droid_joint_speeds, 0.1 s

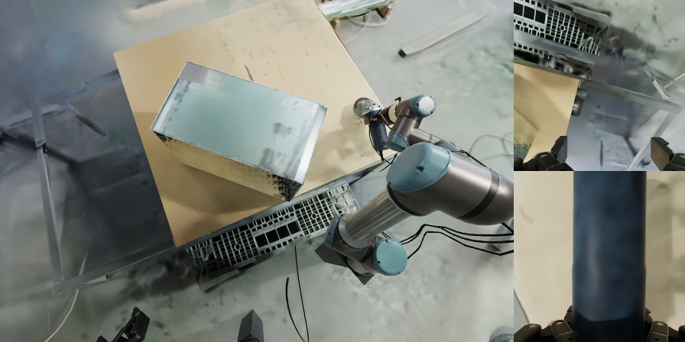R joints 22 -74 120 -152 -77 -38, 382 -748 69, 30 -16 -94, 47 88 0, 66. L joints 72 -126 111 -103 -82 -15, 379 357 424, 48 -1 -88, 2 100 0, 88. Camera 306 7 1075, 22 -19 -96, -65 -76 0

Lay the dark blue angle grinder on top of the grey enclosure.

[0.00, 0.00, 0.00, 0.00, 0.00, 0.00, 0.71, 0.00, 0.00, 0.00, 0.00, 0.00, 0.00, 0.00]
